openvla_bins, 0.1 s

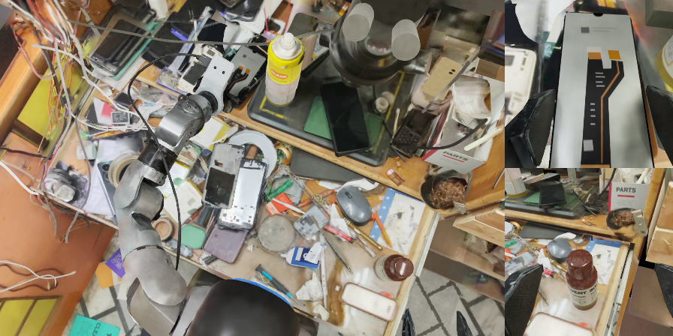R 313 256 739, 4 -87 49, 100 7 3, 82. L -43 -188 934, 44 -52 73, 85 52 -14, 66. Camera 914, 0 -25 -97

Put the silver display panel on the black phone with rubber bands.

128 128 128 128 128 128 255 129 125 128 127 127 128 147
